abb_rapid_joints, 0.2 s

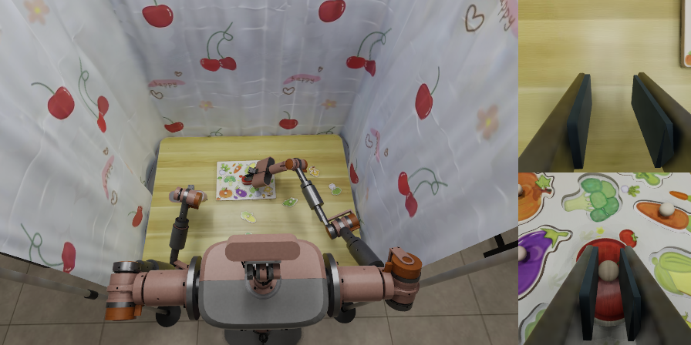R joints 142 -101 -109 -39 47 68 -63, 577 62 44, 16 67 -72, 97 -23 0, 13. L joints -96 -100 116 -123 16 114 -17, 448 308 90, 34 0 -94, 0 -100 0, 25. Camera -122 6 1382, 48 0 -88, -2 -100 -1
T_ROB_R: MoveAbsJ [141.9,-101.1,-109.1,-38.8,46.6,67.8,-63.4], vmax, fine, tool0;
T_ROB_R: g_MoveTo 12.5;
T_ROB_L: MoveAbsJ [-96.1,-99.7,115.9,-123.0,16.3,113.6,-16.9], vmax, fine, tool0;
T_ROB_L: g_MoveTo 25.2;

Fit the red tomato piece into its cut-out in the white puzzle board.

T_ROB_R: MoveAbsJ [140.9,-101.2,-108.6,-38.4,46.6,65.9,-63.5], vmax, fine, tool0;
T_ROB_R: g_MoveTo 10.2;
T_ROB_L: g_MoveTo 26.0;
